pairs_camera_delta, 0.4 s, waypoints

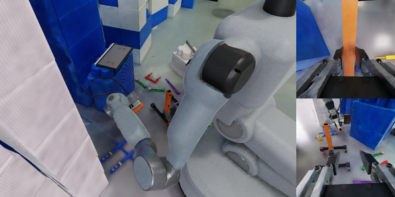R 246 -189 1121, -82 56 11, -43 -73 52, 47. L -94 89 1092, 12 22 97, 66 71 -24, 24. Camera 1000, 0 -67 -75

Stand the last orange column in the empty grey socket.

R: position x=+0 y=+0 z=+0 grip=+1 | L: position x=+44 y=-28 z=-4 rotation rx=+4.7 ry=+2.6 rz=-2.1 grip=-24
